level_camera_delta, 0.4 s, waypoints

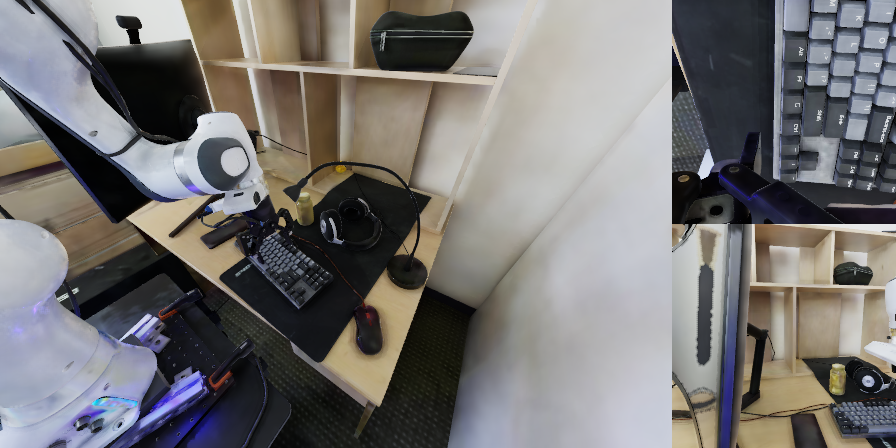R -164 443 396, 19 97 -16, 66 0 75, 88. Camera 554, 0 65 76, 100 0 0

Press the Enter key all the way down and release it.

R500495502499502501499
